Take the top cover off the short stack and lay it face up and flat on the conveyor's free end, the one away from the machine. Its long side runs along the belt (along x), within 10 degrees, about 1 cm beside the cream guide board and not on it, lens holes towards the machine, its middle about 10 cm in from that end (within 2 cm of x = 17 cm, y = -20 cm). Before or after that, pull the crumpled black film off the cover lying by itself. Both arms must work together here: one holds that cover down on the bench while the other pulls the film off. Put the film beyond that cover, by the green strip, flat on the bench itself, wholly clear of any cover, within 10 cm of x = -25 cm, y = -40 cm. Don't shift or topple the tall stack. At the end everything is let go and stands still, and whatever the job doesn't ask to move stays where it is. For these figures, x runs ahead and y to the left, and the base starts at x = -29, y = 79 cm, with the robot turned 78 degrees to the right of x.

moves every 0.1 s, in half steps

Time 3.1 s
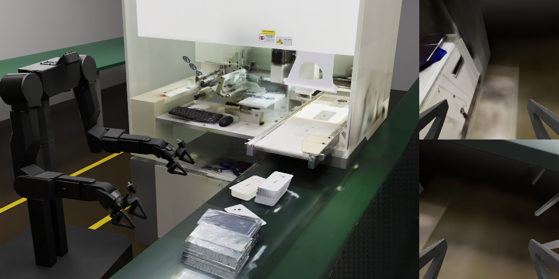C520 R436724644578553467470485406099e322700674 L476726774582555484471516406100e366700815

R491494511500498500500 L489492487505510503500
R482488523501496502500 L478484471509520503500
R465478541503492501487 L464464455515536501494
R457468556504488501487 L453454446521548501494
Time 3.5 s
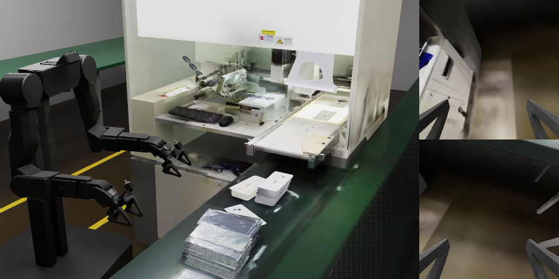C520 R431723649577556470473487405089e317700676 L470725767575561474453521414095e367699818

R454462561502486499484 L452446442523550501493
R457458562501486497492 L450446436521550501500
R457460562504488499487 L453444431520550502494
R457460562502488499491 L459438431519550500500
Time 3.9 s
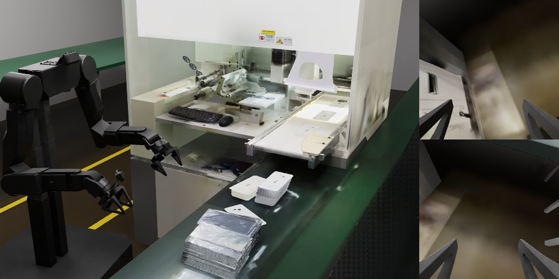C520 R422718660578558478481489402071e307700679 L458719754557572460424528441086e373695825

R458460564502486499486 L462436433518550498494
R456460565504486501491 L458442434519550500500
R455460563504486499486 L456446434520550502494
R455460563504486499491 L458446434520550502500
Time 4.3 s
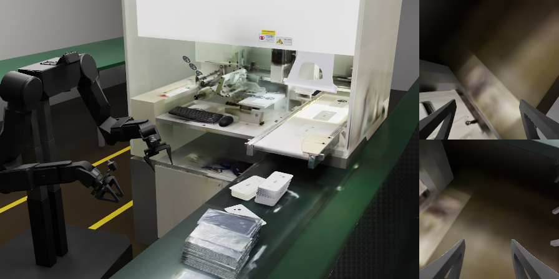C520 R413712672579560487489492401052e298699682 L447710741537581454407529477078e386691824

R453464561503486501487 L458446434520550502494
R454462561502488499491 L456450434520550502500
R453462563504488499486 L455454432520550502493
R453462563504486501491 L451458427520550504495e605436456
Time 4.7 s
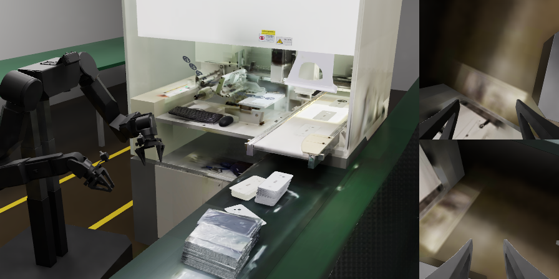C520 R403707683578562494497494400034e290697685 L436701729517588457405526516069e403683818

R453462563504486501487 L449460420519550507494e610424444
R455460563504486499491 L455464432525552505500
R451464564504486501486 L454468435525548507494
R451464564504488501491 L448466424523550505500e606374411
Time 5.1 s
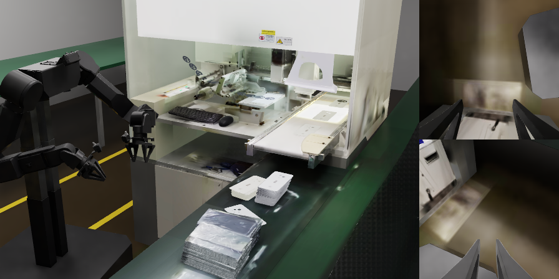C520 R394702694577564503506497400016e282694687 L425693716497595468416515553061e423666805

R454464561504488499489 L455464431524550503494
R456464560504488499494 L461468437523546501500
R465468549504490501495 L463478443518536503500
R472472543506492500500 L469484455516528503500e528412416
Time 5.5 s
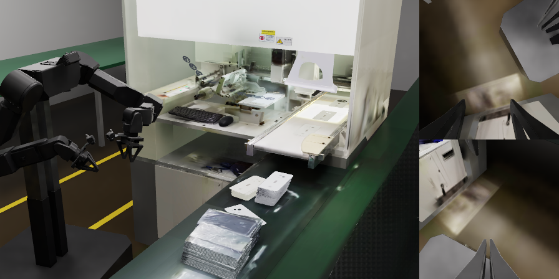C520 R386697704576565510513499401002e276692690 L415687704485597483436504577056e435647788

R482478529504496499496 L484490471511518503500e521424443
R486486523 L500490481509512495500
R496490514 L497496490504504501500
R499492509 L493502492e502486487
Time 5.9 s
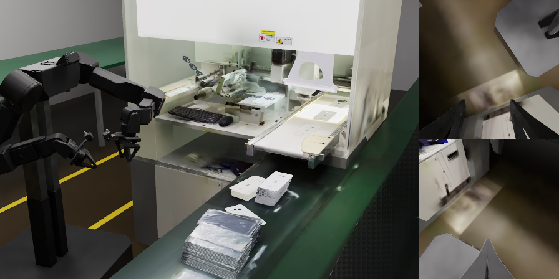C520 R384695707575565511514500401000e274691692 L415685701484598488442501581056e438637781

R497492505 L496502495e501486491
R497492505
R497494505 L501496496
R499494504 L501498496
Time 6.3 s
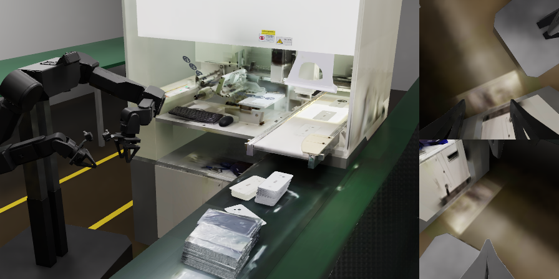C520 R384695707576565511514500401000e274691692 L414686702484598488442500581056e438637781

R499496504 L499498496
R501496504 L499498496
L497498497
L497498497
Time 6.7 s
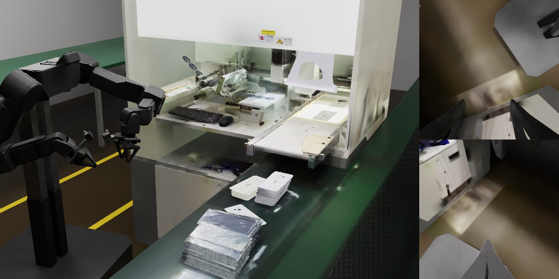C520 R384695707576564512514501401000e274691692 L414685701484598489442500582056e438636780

hold
B505499501
B510498500
B514497500
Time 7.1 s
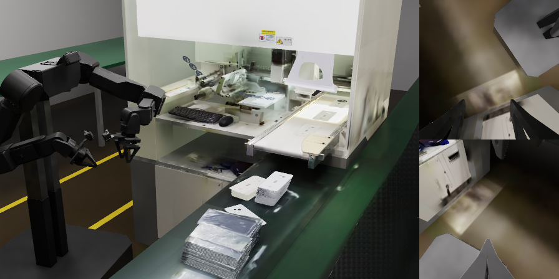C520 R384695707576564511514501401000e275691692 L415685701484598489442500582056e439636780

B518496500
B519495500
B520495500
B520495500
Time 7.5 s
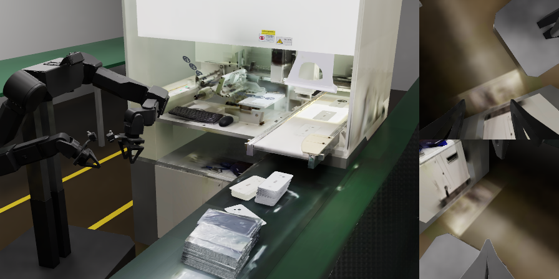C520 R388695705576564511514501401000e279691690 L419685699484598489442500582056e443636778

B520495500
B520495500
B520495500
B520495500
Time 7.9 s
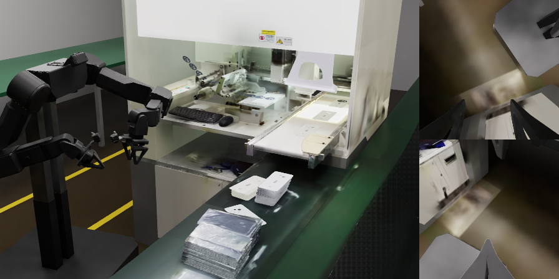C520 R393695703576564511514501401000e283691688 L423685696484598489442500582056e447636775

B519495500
B519495500
B519494500
B519494500
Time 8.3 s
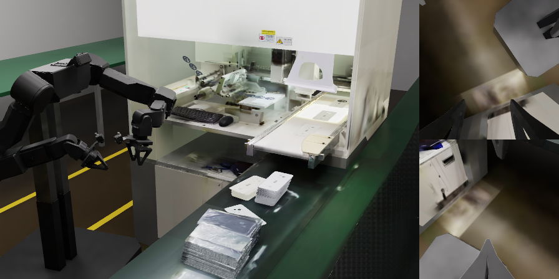C520 R397695700576564511514501401000e287691685 L428685694484598489442500582056e451636773

B520494500
B520495500
B520495500
B520495500
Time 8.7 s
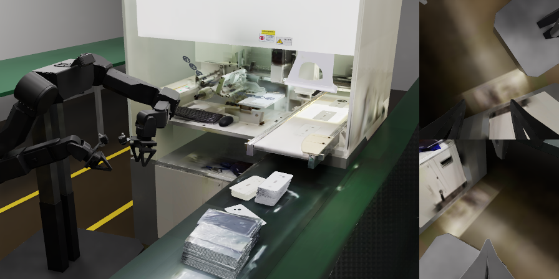C520 R401695698576564511514501401000e292691683 L432685691484598489442500582056e455636770

B520495500
B520495500
B520495500
B519495500
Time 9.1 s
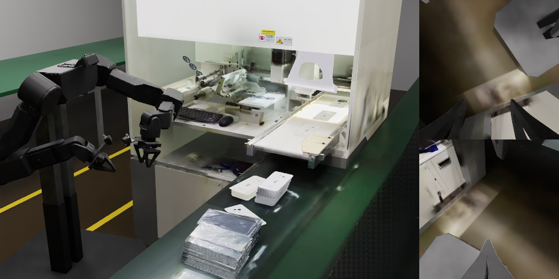C520 R406695695576564511514501401000e296691680 L436685689484598489442500582056e460636768

B519495500
B519495500
B519494500
B520494500
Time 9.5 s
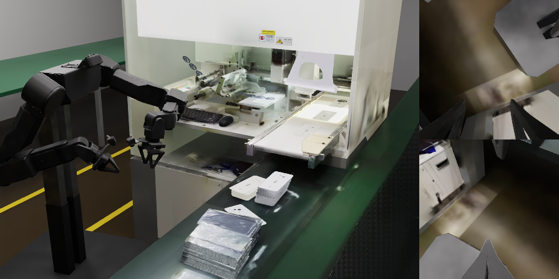C520 R410695693576564511514501401000e300691678 L440685687484598489442500582056e464636765

B520494500
B520495500
B520495500
B520495500
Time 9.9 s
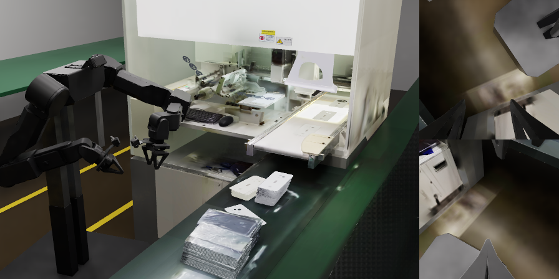C520 R414695690576564511514501401000e304691676 L445685684484598489442500582056e468636763

B520495500
B520495500
B519495500
B519495500
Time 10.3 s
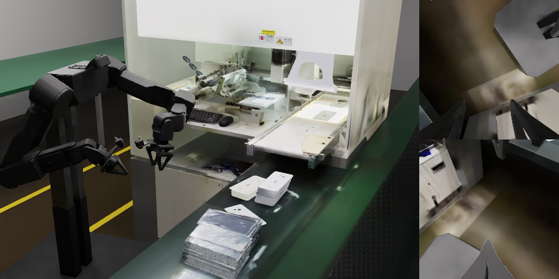C520 R419695688576564511514501401000e309691673 L449685682484598489442500582056e473636761

B519495500
B519495500
B520494500
B520494500
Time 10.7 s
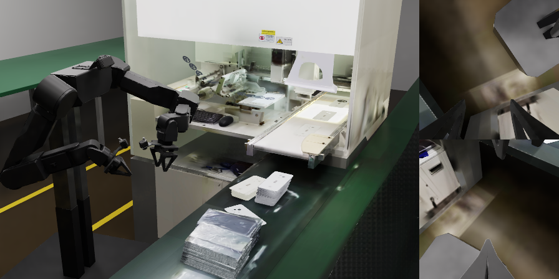C520 R423695686576564511514501401000e313691671 L453685679484598489442500582056e477636758

B520494500
B520495500
B520495500
B519495500
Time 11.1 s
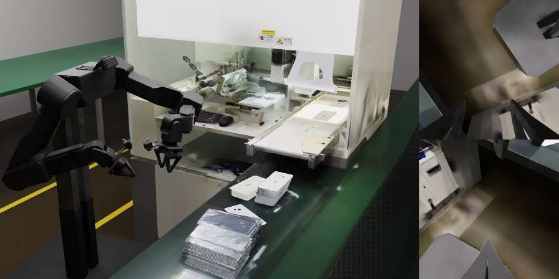C520 R427695683576564511514501401000e317691668 L458685677484598489442500582056e481636756

B519495500
B519495500
B520495500
B520495500
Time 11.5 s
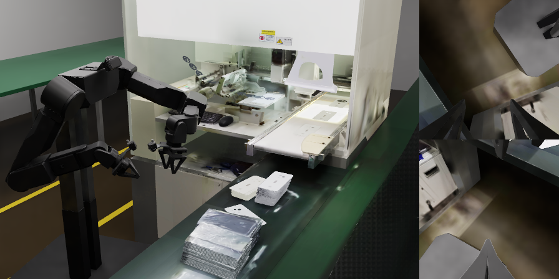C520 R431695681576564511514501401000e321691666 L462685675484598489442500582056e485636753

B520495500
B520494500
B520494500
B520494500
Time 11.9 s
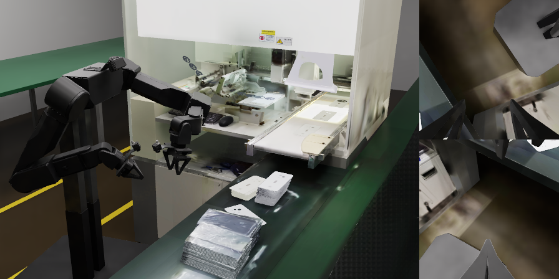C520 R436695678576564511514501401000e326691664 L466685672484598489442500582056e490636751

B519495500
B519495500
B519495500
B519495500
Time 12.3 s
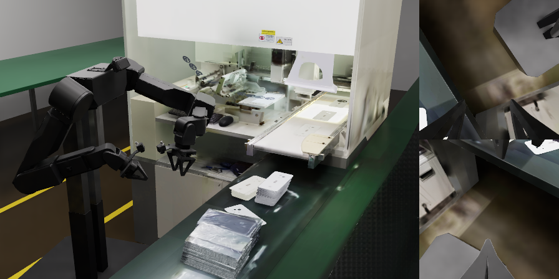C520 R440695676576564511514501401000e330691661 L470685670484598489442500582056e494636748

B520495500
B520495500
B520495500
B520495500
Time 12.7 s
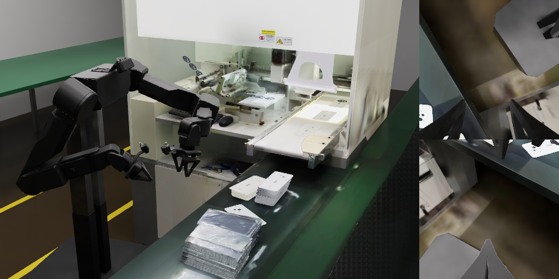C520 R444695674576564511514501401000e334691659 L475685667484598489442500582056e498636746

B520494500
B520494500
B520494500
B520495500
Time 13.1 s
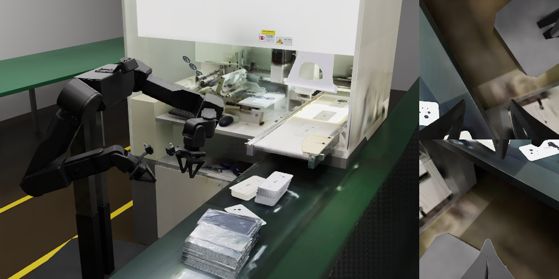C520 R448695671576564511514501401000e339691656 L479685665484598489442500582056e503636744

B519495500
B519495500
B519495500
B519495500
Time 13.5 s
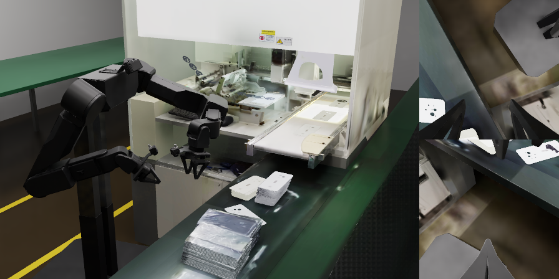C520 R453695669576564511514501401000e343691654 L483685662484598489442500582056e507636741

B520495500
B520495500
B520495500
B520494500
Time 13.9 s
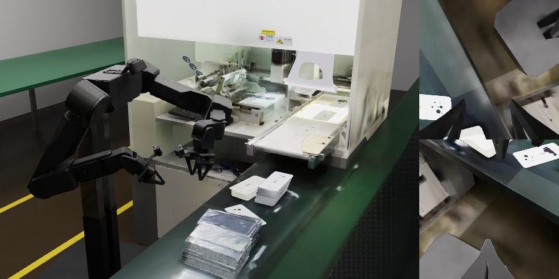C520 R457695666576564511514501401000e347691651 L488685660484598489442500582056e511636739

B520494500
B520494500
B519495500
B519495500
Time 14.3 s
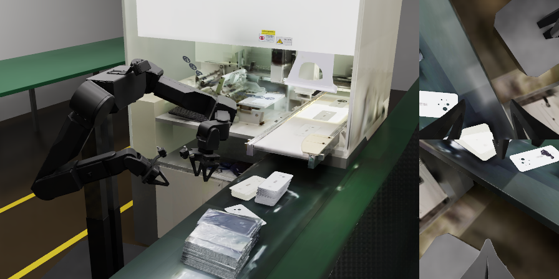C520 R461695664576564511514501401000e351691649 L492685657484598489442500582056e515636736

B519495500
B519495501
B520495500
B520495500
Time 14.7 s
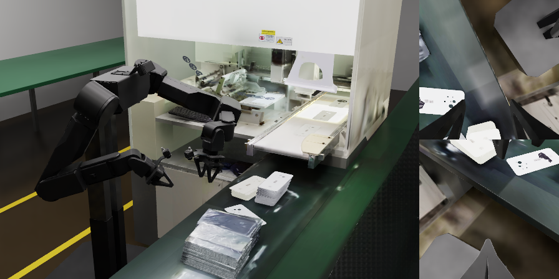C520 R465695661576564512514501401000e356691647 L496685655484598489442500582056e520636734

B520495500
B520495500
B520495500
B520494500
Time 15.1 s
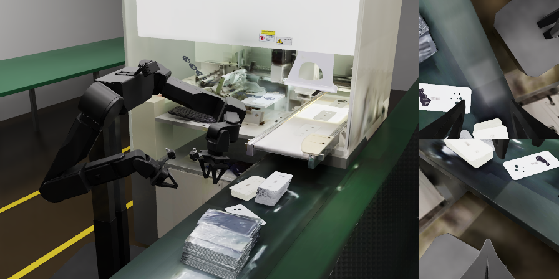C520 R470695659576564512514501401000e360691644 L500685653484598489442500582056e524636732

B520494500
B519494500
B519495500
B519495500
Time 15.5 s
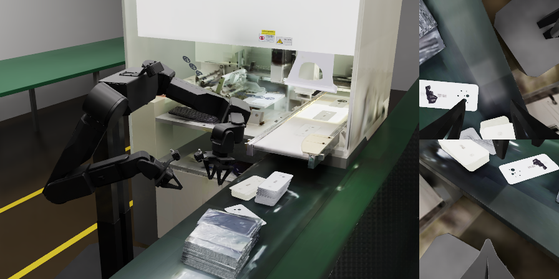C520 R474695656576564512514501401000e364691642 L505685650484598489442500582056e528636729

B520495500
B520495500
B520495500
B520495500
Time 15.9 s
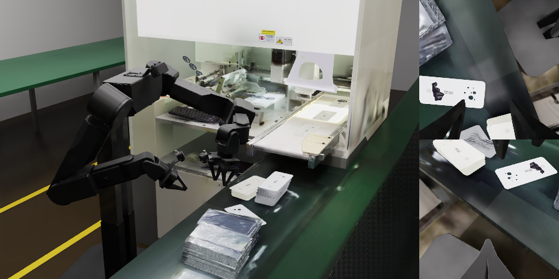C520 R478695654576564512514501401000e369691639 L509685648484598489442500582056e532636727

B519495500
B519495500
B519494500
B520494500
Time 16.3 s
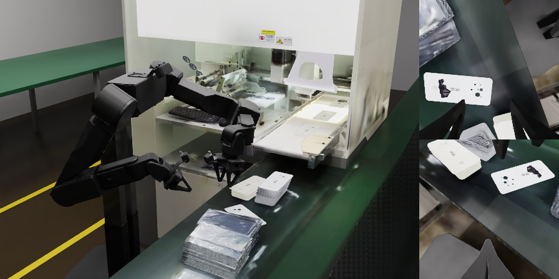C520 R483695652576564512514501401000e373691637 L513685645484598489442500582056e537636724

B520494500
B520495500
B520495500
B520495500
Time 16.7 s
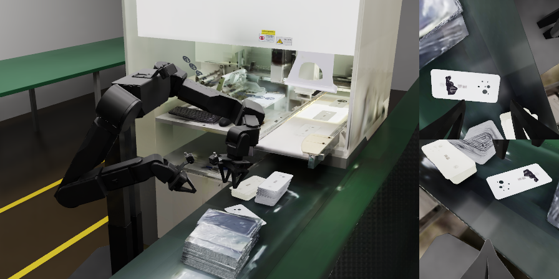C520 R487695649576564512514501401000e377691634 L517685643484598489442500582056e541636722

B520495500
B519495500
B519495500
B519495500
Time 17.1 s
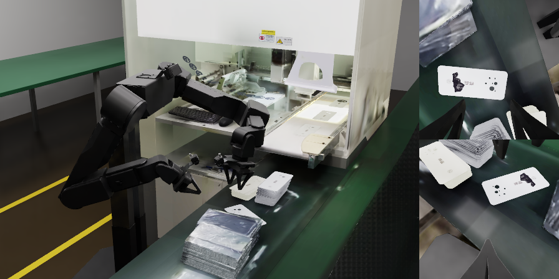C520 R491695647576564512514501401000e381691632 L522685641484598489442500582056e545636719

B519495500
B520495500
B520494500
B520494500
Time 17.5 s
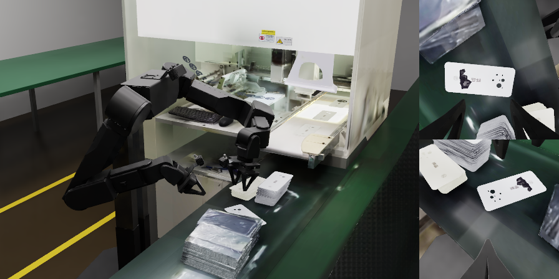C520 R495695644576564512514501401000e386691630 L526685638484598489442500582056e550636717

B520494500
B520495500
B520495500
B519495500
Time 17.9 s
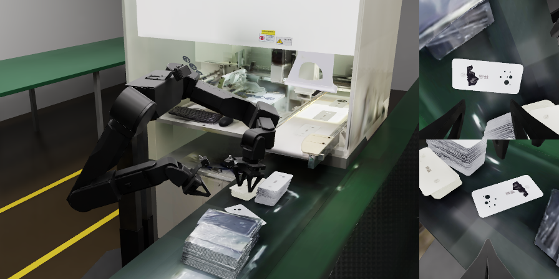C520 R500695642576564512514501401000e390691627 L530685636484598489442500582056e554636715

B519495500
B519495500
B520495500
B520495500
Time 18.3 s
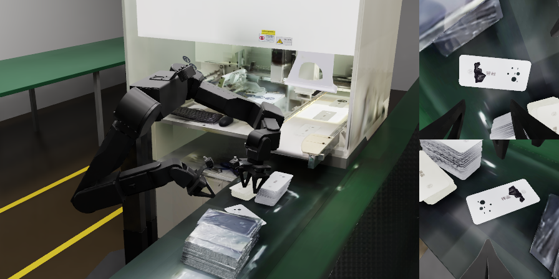C520 R504695640576564512514501401000e394691625 L534685633484598489442500582056e558636712

B515496500
B510496500
B505497500
hold
